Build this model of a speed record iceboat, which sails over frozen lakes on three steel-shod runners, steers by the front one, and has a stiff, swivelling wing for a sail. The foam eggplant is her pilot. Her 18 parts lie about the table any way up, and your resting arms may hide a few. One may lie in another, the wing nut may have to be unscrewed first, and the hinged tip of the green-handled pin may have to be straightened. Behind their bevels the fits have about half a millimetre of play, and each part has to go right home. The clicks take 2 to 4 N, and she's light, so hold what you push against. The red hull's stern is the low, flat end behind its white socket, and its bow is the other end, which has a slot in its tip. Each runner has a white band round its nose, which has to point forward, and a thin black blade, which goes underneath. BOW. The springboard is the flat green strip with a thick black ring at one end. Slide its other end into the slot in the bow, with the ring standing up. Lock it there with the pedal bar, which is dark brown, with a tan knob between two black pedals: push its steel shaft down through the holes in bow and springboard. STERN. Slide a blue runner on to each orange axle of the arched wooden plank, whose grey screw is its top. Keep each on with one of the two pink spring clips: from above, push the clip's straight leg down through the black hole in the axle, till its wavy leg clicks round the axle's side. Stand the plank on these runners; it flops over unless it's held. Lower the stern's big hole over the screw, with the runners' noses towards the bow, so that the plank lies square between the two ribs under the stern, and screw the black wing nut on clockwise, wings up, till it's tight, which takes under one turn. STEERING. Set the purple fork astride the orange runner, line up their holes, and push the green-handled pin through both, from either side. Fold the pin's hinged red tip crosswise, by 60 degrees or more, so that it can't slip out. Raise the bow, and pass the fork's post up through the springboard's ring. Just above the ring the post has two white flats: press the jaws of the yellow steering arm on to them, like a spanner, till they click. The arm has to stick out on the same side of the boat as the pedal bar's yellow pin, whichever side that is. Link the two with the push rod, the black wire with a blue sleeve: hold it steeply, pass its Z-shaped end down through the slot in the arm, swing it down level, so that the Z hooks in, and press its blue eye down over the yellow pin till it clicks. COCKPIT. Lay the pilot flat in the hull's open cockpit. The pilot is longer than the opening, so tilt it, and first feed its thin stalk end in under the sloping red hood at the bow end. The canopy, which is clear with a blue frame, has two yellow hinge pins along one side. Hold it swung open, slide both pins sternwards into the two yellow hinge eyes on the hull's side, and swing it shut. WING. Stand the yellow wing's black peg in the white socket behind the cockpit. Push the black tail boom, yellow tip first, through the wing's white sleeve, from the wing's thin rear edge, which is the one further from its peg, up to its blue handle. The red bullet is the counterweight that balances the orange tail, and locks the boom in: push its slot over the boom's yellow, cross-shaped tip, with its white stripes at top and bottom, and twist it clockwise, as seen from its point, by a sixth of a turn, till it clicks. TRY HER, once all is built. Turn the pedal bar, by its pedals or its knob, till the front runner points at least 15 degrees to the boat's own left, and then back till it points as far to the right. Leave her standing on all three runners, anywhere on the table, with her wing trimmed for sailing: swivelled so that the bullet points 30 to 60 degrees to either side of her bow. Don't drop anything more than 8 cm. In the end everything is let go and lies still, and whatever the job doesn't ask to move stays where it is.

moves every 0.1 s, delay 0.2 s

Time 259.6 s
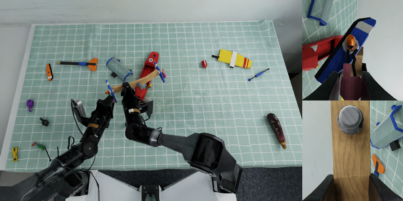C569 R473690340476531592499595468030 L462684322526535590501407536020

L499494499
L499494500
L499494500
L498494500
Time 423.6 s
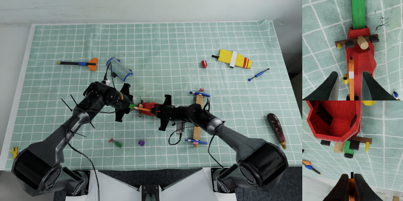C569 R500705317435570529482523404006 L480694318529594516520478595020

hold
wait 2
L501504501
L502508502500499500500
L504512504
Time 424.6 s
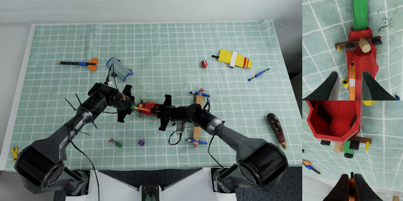C569 R500705317435570529482523404006 L482698318529594515519478596020

L502507503
L502508502
L502507502
L501507502
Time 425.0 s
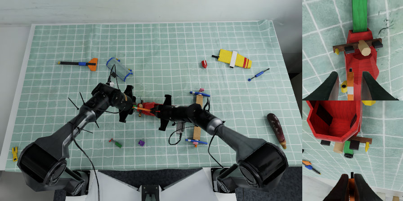C569 R500705317435570529482523404006 L482701319529595516519478596020

L501506502
L501504501
L501502501
hold
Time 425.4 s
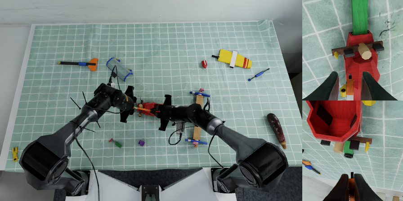C569 R500705317435570529482523404006 L483703320528595516519478596020

hold
L500500500500500500480
L500500500500500500480
L500500500500500500494
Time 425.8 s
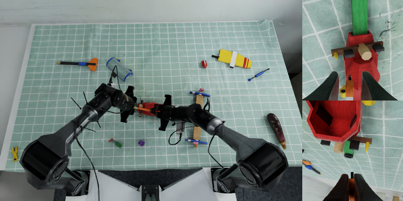C569 R500705317435570529482523404006 L483703320528595516519478596013

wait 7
R500500500500500500517
R500500500500500500517
R500500500500500500511
hold
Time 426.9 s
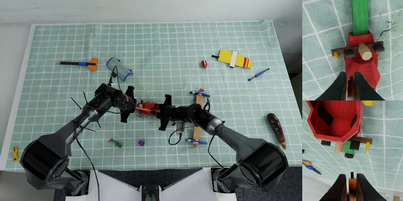C569 R500705317435570529482523404021 L483703320528595516519478596005

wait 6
R504496498 L489498508500495500496
R507492497 L479496516501491500496
R513486489499498500500 L471498521501488499496
R518482484498496499500 L467501523501487499496
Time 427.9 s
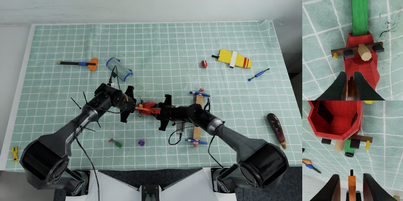C569 R500704317434569530481523405021 L482703321528595516517479596005

R510488472495490496500 L476501517501491499496
R501496466492486494500 L489500508501495499496
R492504463491483491500 L497500502
R487507464491481490500
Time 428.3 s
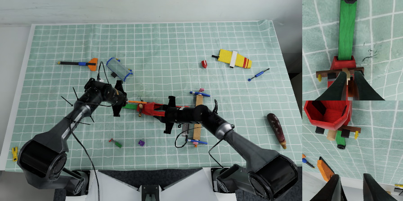C569 R504699309434572521491520402021 L473704327526594520505478597005

R485512465491481488500
R487518469491483487500
R492516479494489490500
R493517485495492491500
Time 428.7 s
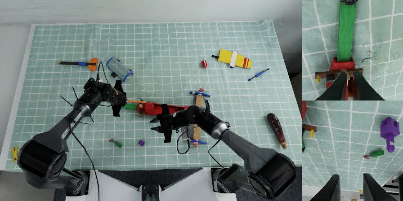C569 R500700298439579502511511401021 L473704327526594520504478597005

R493517488497493492500
R493517490497494493500
R494516491497495494500
R495513494498496495500
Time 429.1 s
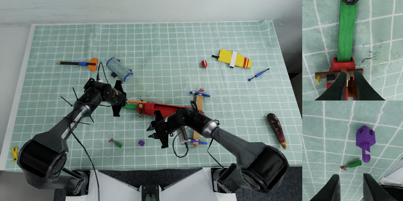C569 R497705292447584492522505403021 L473704327527594520504478597006

R496509497499497496500
R497509499499498497500
R496509500
R496510499
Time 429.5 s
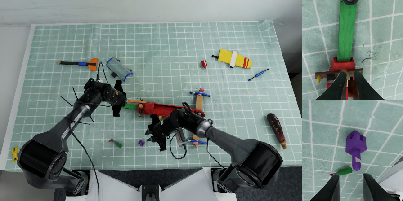C569 R496709289451586488527502404021 L473704327527594520504478597006

R495510500
R495510501
R496508502
R497507503
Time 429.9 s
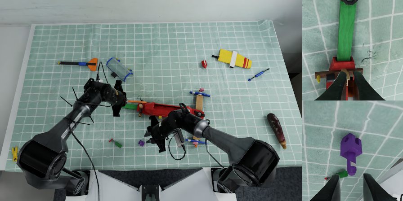C569 R495711288452587486528500404021 L473704327527594520504478597006

R498506502
R499505502
R499505502
R499505502
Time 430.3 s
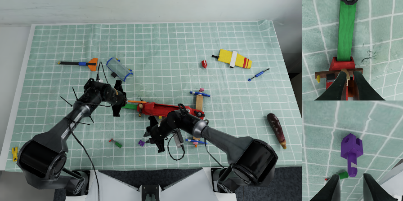C569 R494711288452587486528500404021 L473704327527594520504478597006

R499504502
R499503501
hold
hold
hold
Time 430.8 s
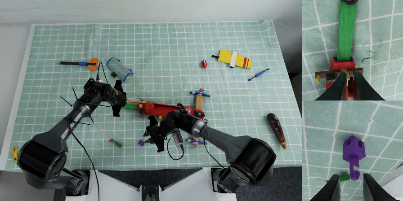C569 R494712288452587486527500404021 L473704327527594520504478597006

hold
R497504499
R494507497
R491511495500500501500
R491513495
R491512496500500502500
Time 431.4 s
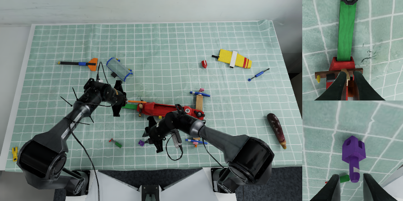C569 R493714288452587486528500404021 L473704327527594520504478597006

R494509497
R495507498
R496507498
R495507498
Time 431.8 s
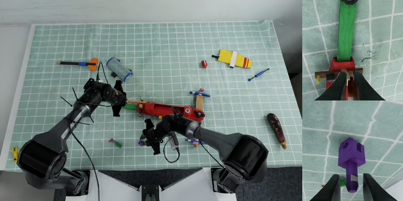C569 R490718286451586486528500404021 L473704327527594520504478597006

R496507499
R496506499
R497506499
R498504499
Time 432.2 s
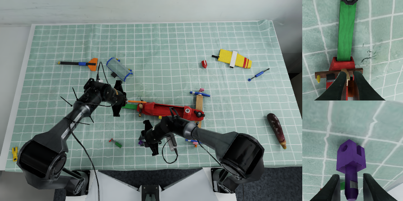C569 R489720286451586486528500404021 L473704327527594520504478597006

R499502500
hold
hold
R500500500500500500478
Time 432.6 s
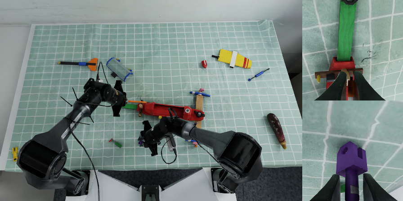C569 R488721285451586486528501404021 L473704327527594520504478597006

R500500500500500500478
R500500500500500500489
R500500500500500500489
R500500500500500500489
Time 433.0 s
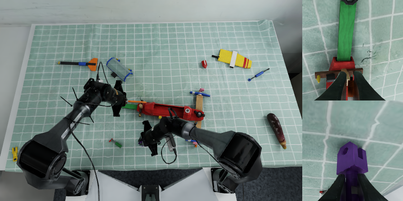C569 R488721285451586486528501404011 L473704327527594520504478597006

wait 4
R500496500
R500492500
R500489500
R500486501
R499486500
R498488500
R498491500
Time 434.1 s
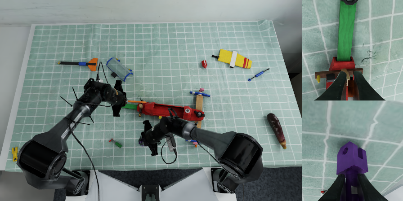C569 R488720286451586487526500404011 L473704327527594520504478597006

R498492500
R498492500
R498492500
R498493500
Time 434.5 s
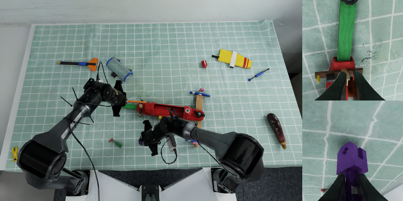C569 R488720286451586487526500404011 L473704327527594520504478597006

R499496500
hold
hold
hold
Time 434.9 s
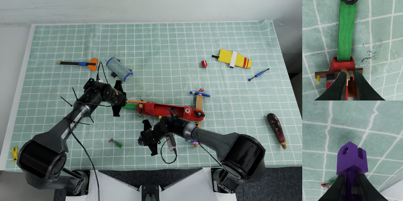C569 R488718286451586487527501404011 L473704327527594520504478597006

R502489502 L505492496499502500496
R504477503500499501490 L510484491499504500496
R508467503 L517478484498508500496
R513462505 L524476477497511500495
R516463506 L525478475496512501496
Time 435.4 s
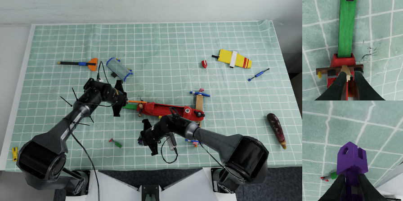C569 R488713285450586486529501404011 L474702326527594520506478597006

R520465507501501498490 L526486473496513501496
R524466507501501497490 L527492471495513501496
R526468507501502496490 L526497471496513501496
R529477506501503495490 L527503469495514501496
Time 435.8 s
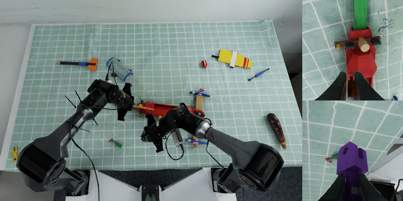C569 R494698287450586487530502404011 L483696317529595511521482596006

R531484506502504494490 L527509468494515501496
R530490506502504495490 L525512470494514501495
R520498505501503496490 L522518472494513502495
R511505504 L518521475495511502495
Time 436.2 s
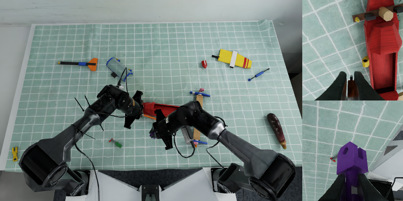C569 R503691289455589490527503404011 L492696307531595503534486593006

R506509502 L514522477496510502495
R506510502 L511520481496508502495
R505510502 L509517486497507502495
R503508502 L507515489497505502495
